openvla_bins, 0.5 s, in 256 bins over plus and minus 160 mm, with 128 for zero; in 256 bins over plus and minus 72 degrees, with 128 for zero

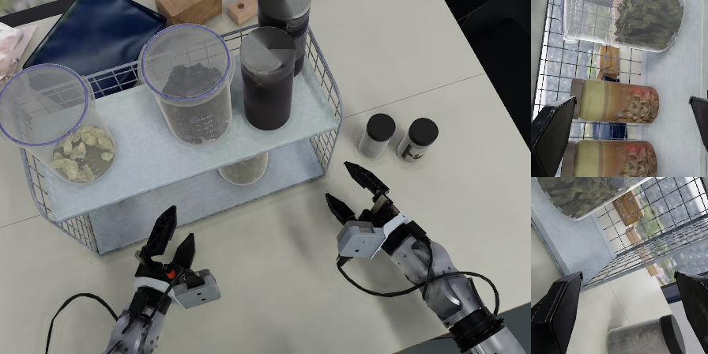R 114 10 800, -62 -67 41, 31 -70 -65, 65. L -124 74 772, 26 -83 50, 18 55 82, 79. Camera 846, 0 -34 -94

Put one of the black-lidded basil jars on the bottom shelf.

207 119 145 90 91 168 210 86 195 100 121 142 101 255
